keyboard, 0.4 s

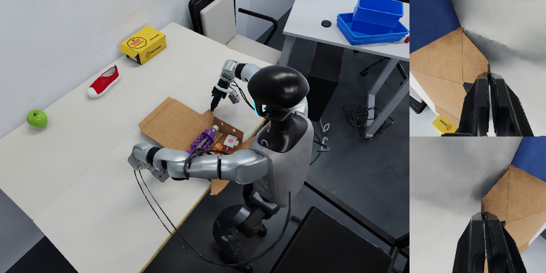R 37 914 823, -38 83 -41, -25 -52 -82, 2. L -158 915 557, 30 82 48, -70 53 -47, 2. Camera 958, 0 81 59, 100 0 0

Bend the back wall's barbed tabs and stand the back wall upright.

R> d1 r2 s2 i1 j1 x2 L> d1 r2 i1 j1 x2
